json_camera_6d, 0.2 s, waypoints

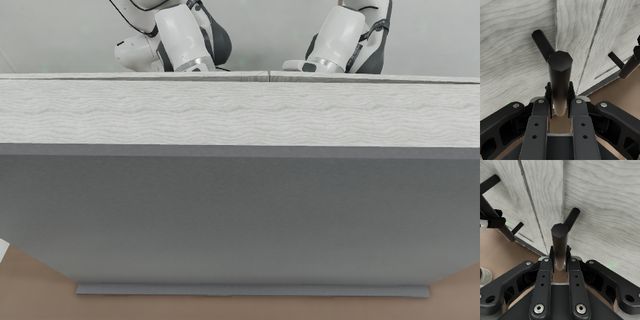R -22 -13 661, 38 92 11, -87 39 -31, 17. L 106 -11 661, -40 91 10, -86 -41 30, 17. Camera 879, 1 -60 -80
{"right": {"position": [-0.022, -0.013, 0.661], "rotation": [0.326, -0.019, -0.945, -0.867, 0.393, -0.307], "gripper": 0.017}, "left": {"position": [0.106, -0.011, 0.661], "rotation": [-0.312, -0.030, -0.950, -0.863, -0.409, 0.296], "gripper": 0.017}}

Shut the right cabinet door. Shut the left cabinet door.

{"right": {"position": [-0.019, 0.018, 0.639], "rotation": [0.317, -0.005, -0.948, -0.879, 0.375, -0.296], "gripper": 0.000}, "left": {"position": [0.104, 0.018, 0.645], "rotation": [-0.312, -0.015, -0.950, -0.870, -0.397, 0.292], "gripper": 0.000}}
